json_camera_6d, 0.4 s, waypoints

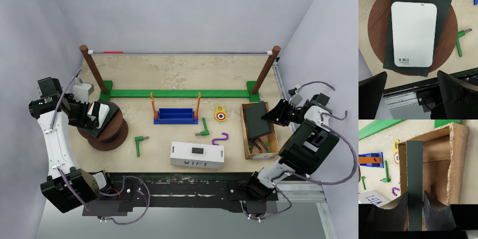R 389 -10 972, -53 -23 82, 75 31 58, 25. L -359 9 848, 13 0 99, 96 24 -13, 87. Camera 957, 1 -48 -88
{"right": {"position": [0.389, -0.010, 0.972], "rotation": [0.389, -0.921, -0.009, 0.755, 0.313, 0.577], "gripper": 0.025}, "left": {"position": [-0.359, 0.009, 0.848], "rotation": [0.236, -0.971, -0.028, 0.963, 0.238, -0.129], "gripper": 0.087}}

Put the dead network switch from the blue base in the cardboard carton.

{"right": {"position": [0.391, -0.004, 0.977], "rotation": [0.374, -0.927, -0.002, 0.767, 0.308, 0.562], "gripper": 0.050}, "left": {"position": [-0.358, 0.009, 0.851], "rotation": [0.238, -0.971, -0.026, 0.962, 0.239, -0.131], "gripper": 0.087}}
